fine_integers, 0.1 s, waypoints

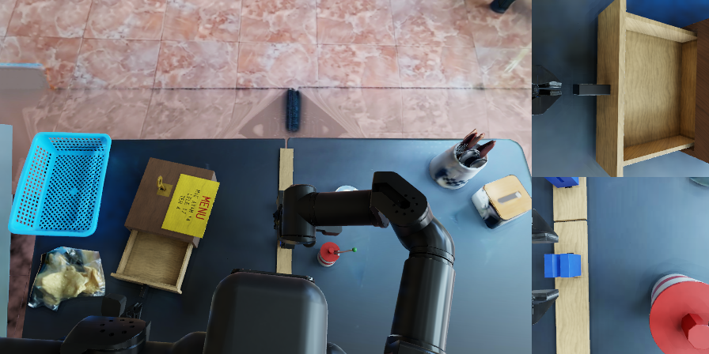R 371 -45 66, -2 7 -100, -100 -4 1, 43. L 137 361 36, 61 -10 -79, -16 -99 0, 1. Camera 40 -1 1257, 40 2 -92, 8 -100 1
37108,-4451,6590,-22337,21499,953,4311,13694,36115,3621,29096,-2288,10031,108

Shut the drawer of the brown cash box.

37152,-4437,6624,-22324,21545,1002,4366,14159,35968,3634,29035,-2421,10056,189
